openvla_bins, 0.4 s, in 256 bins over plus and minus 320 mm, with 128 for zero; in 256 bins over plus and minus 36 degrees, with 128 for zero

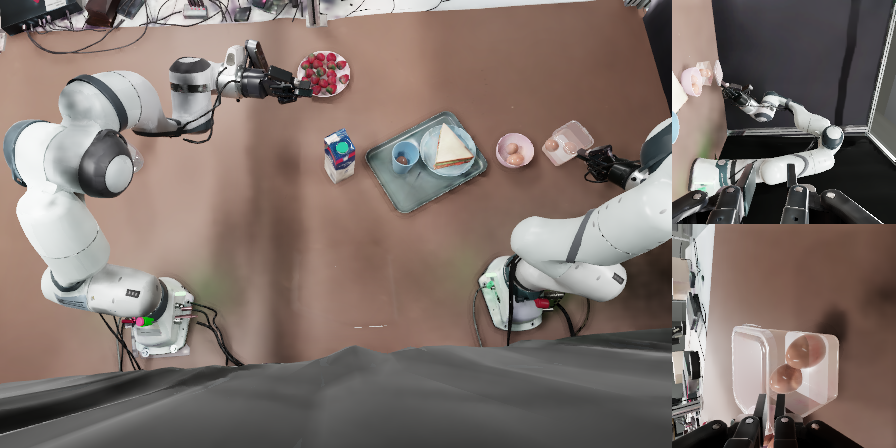R 754 -214 1295, -43 -52 74, 30 69 66, 10. L -76 -348 1091, 98 15 -15, -10 -28 -96, 30. Camera 1304, -1 -26 -97

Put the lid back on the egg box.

128 130 136 131 126 126 1 128 128 128 128 128 128 86
